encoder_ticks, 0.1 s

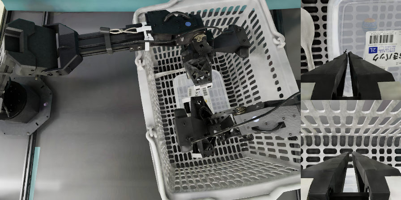R joints 14 0 35 -22 21 19, -76 -55 97, 0 58 -82, 97 18 13, 0. L joints 11 43 -41 -9 79 1, 81 -109 102, -12 -18 -98, -97 -18 15, 0. Camera -135 1 684, 24 4 -97, 2 -100 -4
2207,2052,2450,1798,2293,2269,0,2169,2540,1586,1947,2942,2057,0

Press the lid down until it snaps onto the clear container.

2214,2037,2463,1795,2291,2270,0,2172,2543,1592,1950,2942,2057,0
